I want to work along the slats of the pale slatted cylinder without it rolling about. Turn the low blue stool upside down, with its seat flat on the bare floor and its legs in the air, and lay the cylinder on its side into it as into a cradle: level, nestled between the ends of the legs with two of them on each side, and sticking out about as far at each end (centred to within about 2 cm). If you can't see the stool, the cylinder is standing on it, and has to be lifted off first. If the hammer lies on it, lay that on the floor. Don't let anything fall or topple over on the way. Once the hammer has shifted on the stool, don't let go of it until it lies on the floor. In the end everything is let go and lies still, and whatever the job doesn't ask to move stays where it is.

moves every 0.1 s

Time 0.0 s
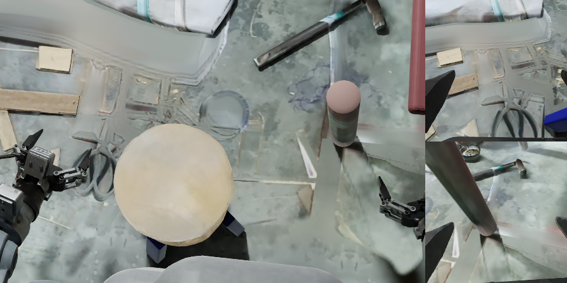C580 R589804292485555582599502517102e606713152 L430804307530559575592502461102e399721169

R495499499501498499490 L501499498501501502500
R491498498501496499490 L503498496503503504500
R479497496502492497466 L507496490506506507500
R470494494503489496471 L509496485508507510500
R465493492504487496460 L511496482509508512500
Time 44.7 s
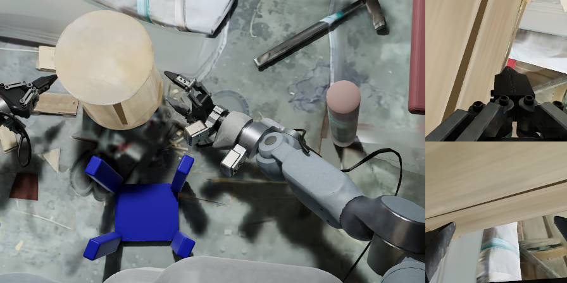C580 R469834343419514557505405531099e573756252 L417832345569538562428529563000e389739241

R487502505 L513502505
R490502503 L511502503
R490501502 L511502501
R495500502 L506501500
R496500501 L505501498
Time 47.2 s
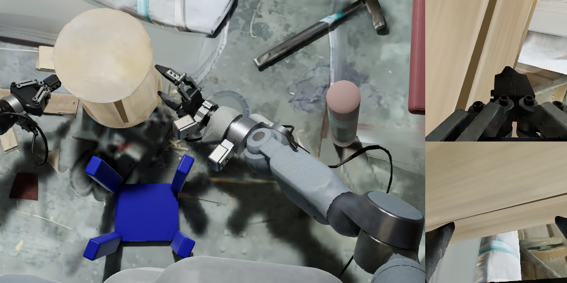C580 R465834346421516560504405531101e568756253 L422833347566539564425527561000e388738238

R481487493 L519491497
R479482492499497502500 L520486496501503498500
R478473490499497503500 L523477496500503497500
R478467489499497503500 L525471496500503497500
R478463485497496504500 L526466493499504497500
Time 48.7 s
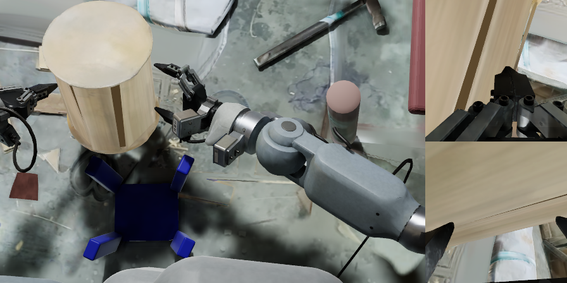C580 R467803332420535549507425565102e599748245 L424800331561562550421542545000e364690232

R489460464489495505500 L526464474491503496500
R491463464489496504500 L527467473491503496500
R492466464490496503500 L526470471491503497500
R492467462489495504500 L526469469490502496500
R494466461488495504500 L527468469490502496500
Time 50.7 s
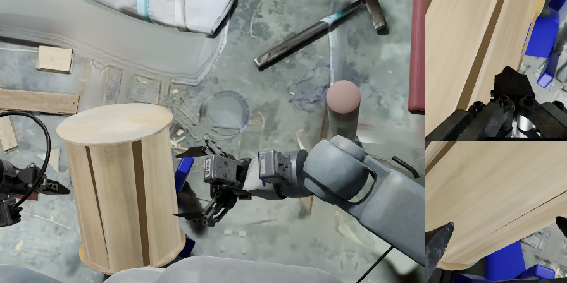C580 R478780278414551498504512599102e619737229 L437776275558581490419558494000e386630258

R498516476487497501500 L514516490492498496500
R496513479490498502500 L513513494493499497500e497518517
R495507483493498502500 L511506499496499498500e502509516
R494503484494497502500e499500504 L509505500497500498500
R494502486495497502500e499500505 L509505500497499497500
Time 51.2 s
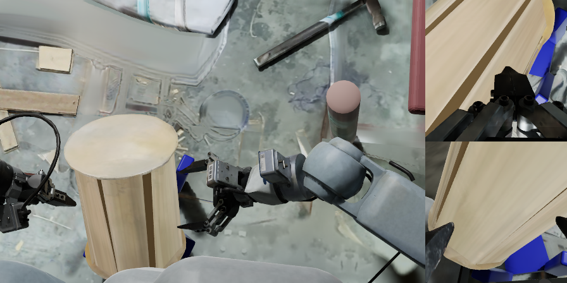C580 R479787273414551490504525597102e618738229 L438783271558579482419557487000e384638265

R495502488496498502500 L510505500498499497500
R494501488496498503500 L509503500498499498500e503506512
R494500488496498503500 L509503501498499498500e506505515
R494499488496498502500 L508501502
R494498488496498502500 L508501501499499498500
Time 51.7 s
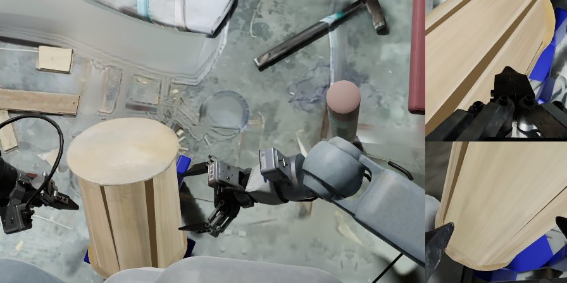C580 R479790272414550488503529596102e618738229 L439786270559578479419557485000e385641269

R495500487496498502500e500499505 L508502501498499497500
R495500488497498502500e501498505 L508500501499499497500e505504511
R495497490499498502500 L509498503e506500509
R494494492 L509496502
R494493493 L509496502
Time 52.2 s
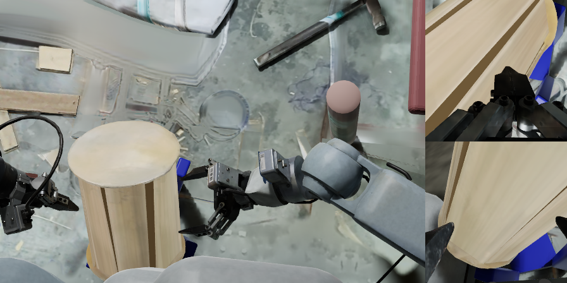C580 R479792271414549486503531595102e618738230 L438788269559578478419557484000e386642272

R495493493 L509495503
R495493493 L509495503
R495493492 L509495503
R495493492 L509496503
R494493493 L509496503
R494493493 L509496503
R494493492 L509496503
R494493492 L509496503
R494493493 L509496503
R494493493 L509496503
R494493492 L509495503
R493493492 L510495503
R493493491 L511495504500499499500
R492492490500499501500 L511495504e508495507
R492493490503499501500 L511494504e508495507
R492494488506498503500 L511494503501500498500
R493496487509498505500 L511495503
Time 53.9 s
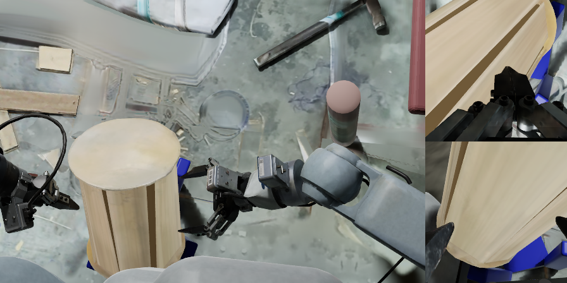C580 R479793272414551492505524597102e619737229 L439787270558579478418555484000e389641274

R493497486511498505500e506496493 L511495503
R492497485511497505500e505496493 L510495503
R492497486512497506500 L510496503
R492497487512497506500 L510496503
R492498486512497505500 L510495503
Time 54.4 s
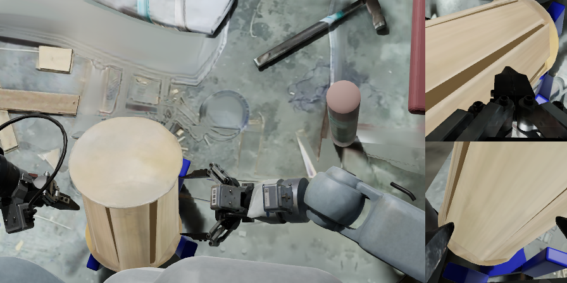C580 R479796272413549503503500600102e622735225 L439787270557579478418555484000e389640274

R492497488512497506500 L510495503e504498505
R492497487512497506500 L510496503e505498505
R492499488512497505500 L511495503501499497500
R492499488512496505500 L510495503501499497500
R492499489512495505500 L511495503500499497500
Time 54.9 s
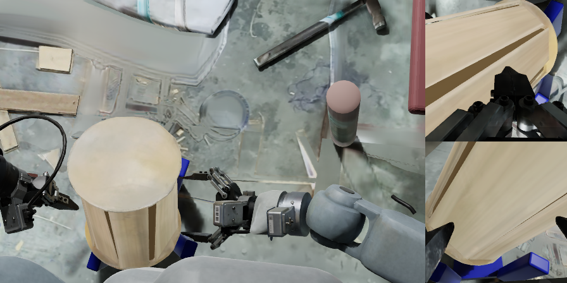C580 R479798272411543512501474597102e622735221 L438787270557579478418555484000e390640275

R493500489512495505500 L511495503500499497500
R493500489512495505500 L511495503501499497500
R493499490512494504500 L511495504501499497500
R492499490512495504500 L511495503501499497500
R491498492512495505500e495507493 L511495503500499497500
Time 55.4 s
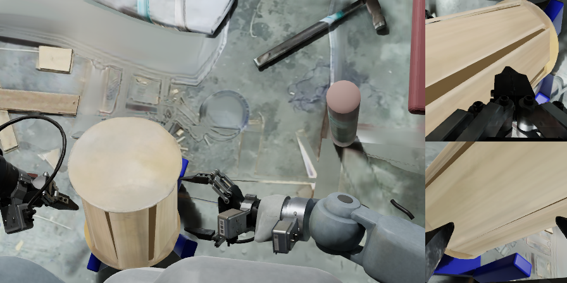C580 R480801273409537516496451587102e622736220 L438787270557579478418555484000e390640275

R491499491511496505500 L511495503500499497500
R491498493511497505500 L511495504501499497500
R491497493511497505500 L512495504501499497500
R490497493511497505500 L512495504501499497500e503499504
R489497492510498506500 L512495503500499497500
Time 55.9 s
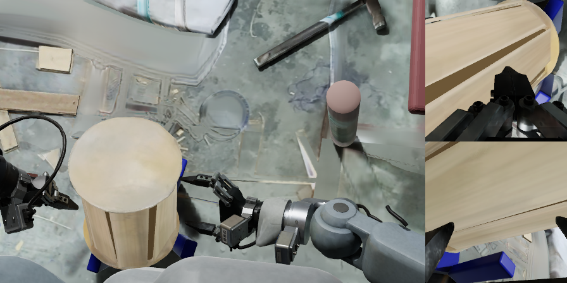C580 R480803275407530521496434575102e620738218 L438787270557579479418555484000e390640275

R489497491509499506500 L512495502500499497500
R489498490508499507500 L512495503500499497500
R489498490507500507500 L512494504501499497500
R489498490506500506500 L512495503501499497500
R489496490505499505500 L511495502501499497500
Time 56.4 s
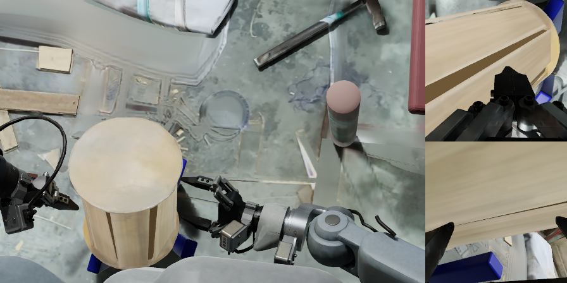C580 R479804277406519529504423563102e617741215 L438787270557579479418555484000e391640276

R490494491502498504500 L511495501500499497500
R490493491501498503500 L511495501500500497500
R491492491500498503500 L511496501500500497500
R491492491500498502500 L511496502501499497500
R491493491500498502500 L511495503501499497500
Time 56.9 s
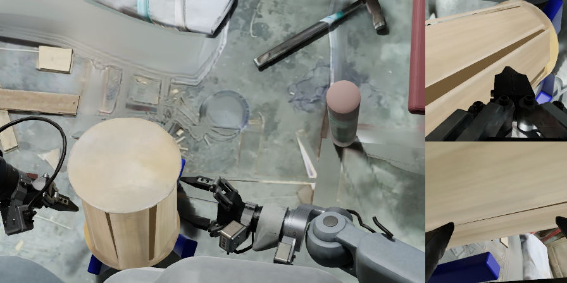C580 R478804278406516530506421561102e616742215 L438788269557579478418555484000e391640276

R491493491500498502500 L511495502501499497500
R491493491500498502500 L511495502500499497500
R491493491500498502500 L511495502500500497500
R491493491500498502500 L511495503500500497500
R492493491500498502500 L511495504501499497500
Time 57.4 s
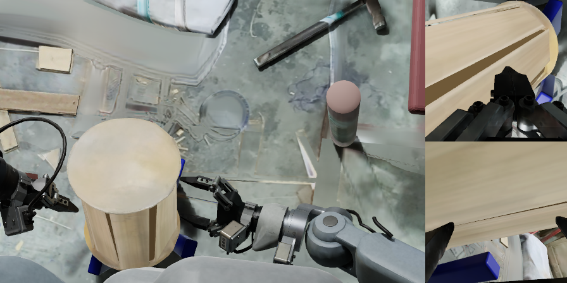C580 R478804278406516530506421561102e616742215 L438787269557579478418555484000e391640276

R492493491500498502500 L511495504501499497500
R492493491500498502500 L511495503501499497500
R492493491500498502500 L511495503501499497500
R492493491500498502500 L511495503501499497500
R492493491500498502500 L511495503500499497500
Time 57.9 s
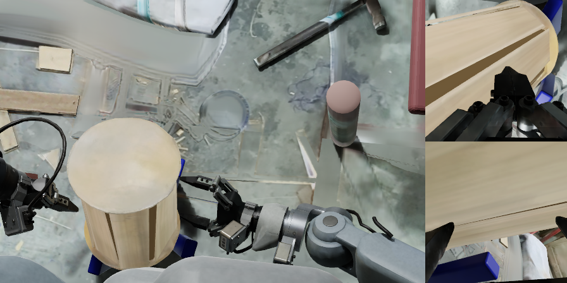C580 R478804278406516530506421561102e616742215 L438787269557579479418555484000e391640276

R491493490500498502500 L511495503500499497500
R492493491500498502500 L511495503501499497500
R492493491500498502500 L511496504501499497500
R492493491500498502500 L511495504501500497500
R492493491500498502500 L511495503500500497500
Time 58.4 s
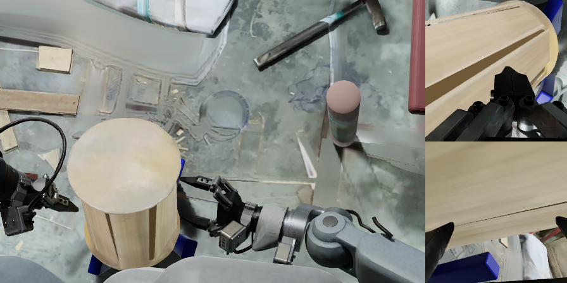C580 R478804278406516530506421561102e616742215 L438787269557579479418555484000e391640276

R490493491499498501500 L511496504500499497500
R488494491499499500500 L511496504501499497500
R487494491499501499500 L509497505
R486495490499502497500 L508498506501499498500
R487497489498502497500 L507499507
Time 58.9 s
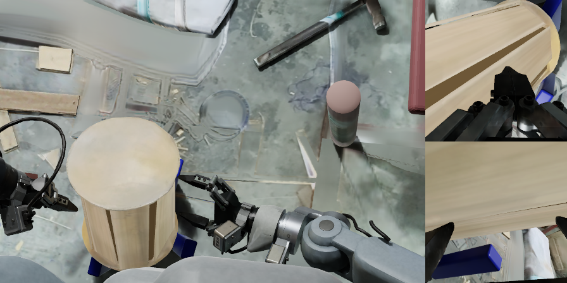C580 R478806279409523535504421562102e616742214 L438788269557579479418554484000e390641276

R488497489498502498500 L508499508501499499500
R488499491497500500500 L508500510
R487500493496498502500 L508501510
R488502496496497503500 L509502512
R488503497496495504500 L510503513
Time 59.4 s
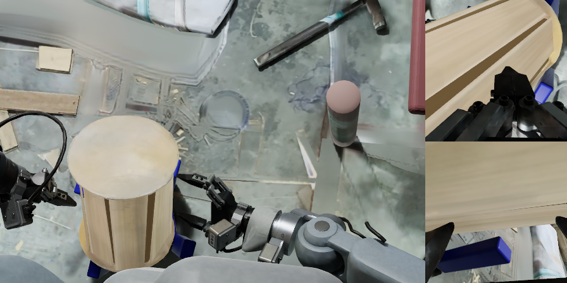C580 R477811280410527535503425567102e614744214 L437791272556580479417553484000e390642277

R488503497496495505500 L510503514
R488504497496496506500 L510503514
R488505496496496506500 L510504514
R488505497496495505500 L510504513
R489505497496496505500 L511503513
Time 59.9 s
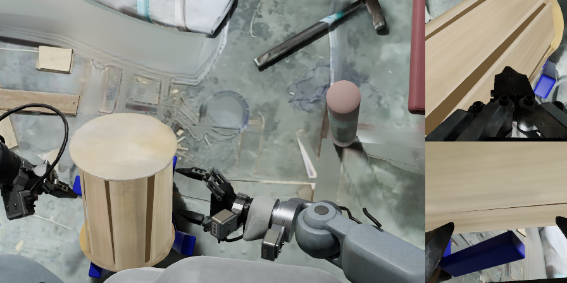C580 R476815282407523530505430571102e610747218 L436794276556580478417553484000e390646279

R490505496496496505500 L512502513e505506509
R491502494497497504500 L512500510e506504509
R491501494498498503500 L512500508
R491501493498498503500 L512500508
R491501493498497503500 L512500508
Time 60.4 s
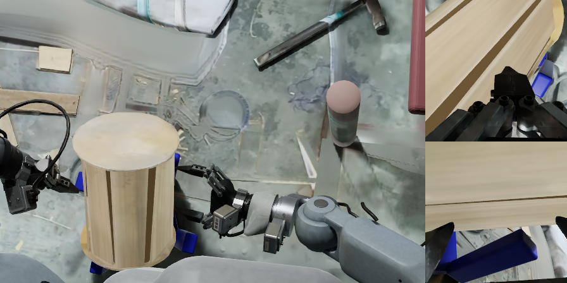C580 R475819283406520527507434575102e607749221 L436797278556580479417553484000e391649282

R491501493498497503500 L512500508
R491502493498498503500 L512500508
R491501492499498502500 L512499507
R492499492e499499510 L511498506
R492496491499498502500e500499510 L511497505
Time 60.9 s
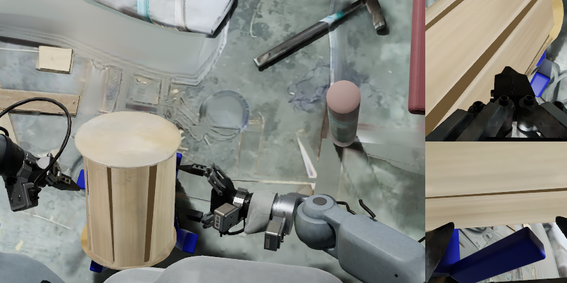C580 R475821284405519526508435576102e606750223 L437798279556580479417553484000e391650283

R492496491500497502500 L511497504e504500504
R492496491 L512496504e504500504
R491496491 L511496504
R491495491 L511496503
R491495491 L511496503
R491495491 L511496503
R491495491 L511496503
R491495491 L511496503
R491495491 L511496503
R491495491 L511496503
R491495491 L511496503
R491495491 L510496503
R490495491 L511496503
R490495491 L511496503
R489495492502499502500 L511496503
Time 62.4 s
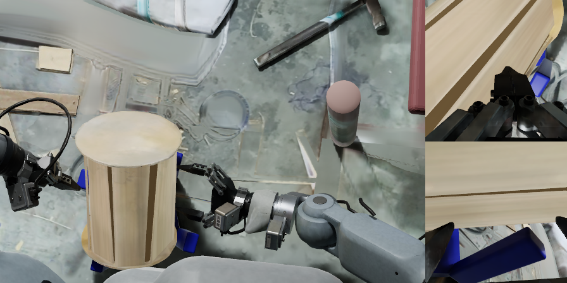C580 R476821284405519526508435576102e606750224 L437798280556580479417554484000e392650284

R489494492503499503500 L511496503500499498500
R488493492503499504500e495503505 L511495504
R488492493504499505500e494503507 L510495503501499499500
R486488494503498504500 L510494503
R485485495501498504500 L509492503
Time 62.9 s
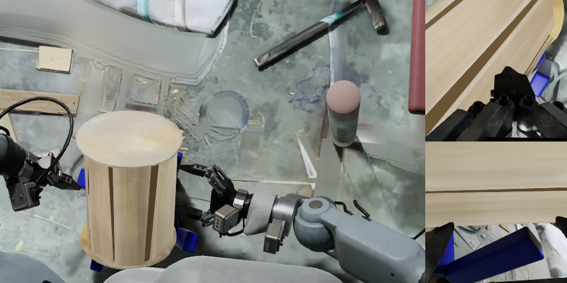C580 R475822285405515529511431572102e605750225 L437798280555581480417553484000e393649284

R485480495499498503500 L509490504499498497500
R485477495497498502500 L509489504499497497500
R487473495496498502500 L509489506499497497500
R488472495495497502500e509492509 L510488505499497496500e506494503
R488471495494497503500e509491510 L511488506499496496500
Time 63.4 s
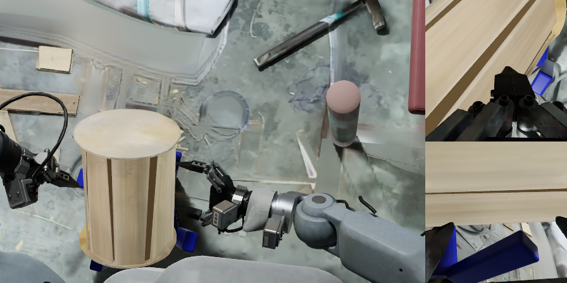C580 R475819285406520528509436577102e608748227 L437794281557580479418553480000e394647284

R488471494495497502500 L509489505498496497500
R489472492494497502500 L510489504498496496500
R489471492493497502500 L510489505498496496500
R490472493493497501500 L510490505498496496500e508497506
R490471493494497501500 L510490504498496496500e510497508
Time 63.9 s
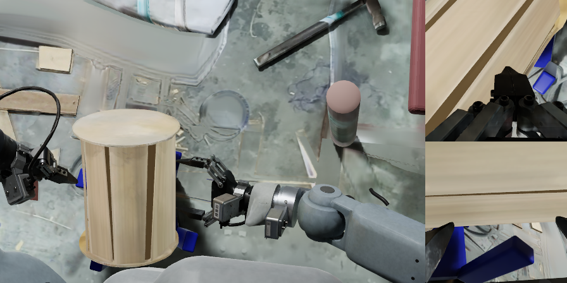C580 R476814284407527523506447585102e613743229 L437791282560578480420554473000e395645284

R490472492494497501500 L510492502498496496500
R490473492493497501500 L510492502498496496500
R491473492492496500500 L511492502497495496500
R492472493492496500500 L511493502497495496500e508501508
R492472493493496500500 L511494501498495495500e510502510
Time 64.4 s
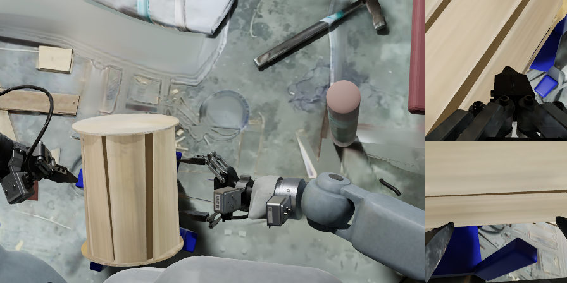C580 R478809282408537515500463593102e618738231 L438788282563575481424555465000e398645286

R491474491493496500500 L511495499497495496500
R491475489492496499500 L511497497497495496500
R492475490492496499500 L511497497497495495500
R492476489492496499500 L511498496497494495500e504508508
R491478488492496499500 L511500495497494495500e507509510
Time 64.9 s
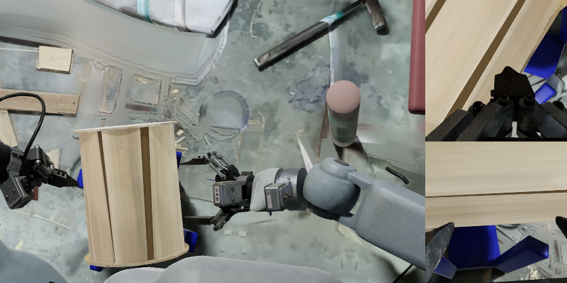C580 R480805279412547504493479598102e620735234 L438789280567572482429555456000e399648288

R491481486493495499500 L511502491497496496500
R490483485493495499500 L511503491497496496500
R490486486494496500500 L511503492498496496500
R489488487496497501500 L511502494499496496500
R489489489497498501500 L511501496499497496500e504509507
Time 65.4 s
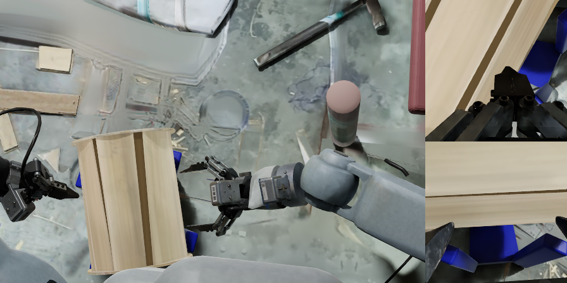C580 R481805275415552495489491599102e620733237 L438792276569570483433555450000e398652290

R489489491498498502500 L511498498499498496500e508507510
R488488490499497503500 L510499497499499497500
R488489489499498503500 L510500496499498497500
R488490490498498502500 L510500498499498497500
R489489491498498502500 L510499499500498497500
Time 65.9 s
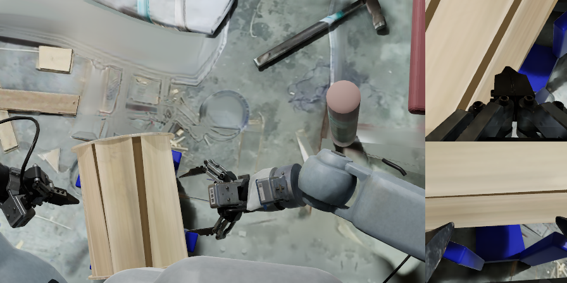C580 R481806272416553493487494599102e620734238 L437794273570569483434554449000e399655292

R489489492499498503500 L511498500500499497500e505504506
R489489493500498503500e497505497 L512496501500499497500e506503506
R489489493500499503500 L511495502500499497500
R489489493500499503500 L511495502500499497500
R489488493500499504500 L511495502500499497500
